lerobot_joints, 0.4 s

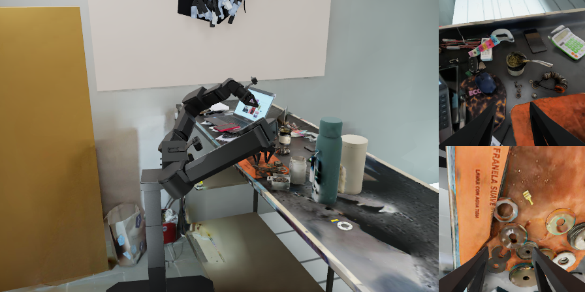R joints -125 18 111 -86 -117 52 81, 502 -31 43, -1 2 -100, 92 39 0, 52. L joints 137 -59 -95 108 93 48 -81, 544 318 224, 77 0 -64, 0 -100 0, 40. Torso joints 120. Base. Camera 79 -1732 756, 12 93 -34, 99 -13 0
{"right_j1.pos": -124.6, "right_j2.pos": 17.9, "right_j3.pos": 110.7, "right_j4.pos": -85.6, "right_j5.pos": -117.0, "right_j6.pos": 52.4, "right_j7.pos": 80.7, "right_grip.pos": 52, "left_j1.pos": 137.0, "left_j2.pos": -59.3, "left_j3.pos": -94.5, "left_j4.pos": 107.7, "left_j5.pos": 93.0, "left_j6.pos": 48.1, "left_j7.pos": -80.7, "left_grip.pos": 40, "t1.pos": 120.0, "forward.pos": 0.0, "left.pos": 0.0, "turn_left.pos": 0.0}

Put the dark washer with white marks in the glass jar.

{"right_j1.pos": -125.2, "right_j2.pos": 15.9, "right_j3.pos": 113.8, "right_j4.pos": -83.9, "right_j5.pos": -113.3, "right_j6.pos": 61.4, "right_j7.pos": 75.0, "right_grip.pos": 54, "left_j1.pos": 137.0, "left_j2.pos": -59.3, "left_j3.pos": -94.5, "left_j4.pos": 107.7, "left_j5.pos": 93.0, "left_j6.pos": 48.1, "left_j7.pos": -80.7, "left_grip.pos": 39, "t1.pos": 120.0, "forward.pos": 0.0, "left.pos": 0.0, "turn_left.pos": 0.0}
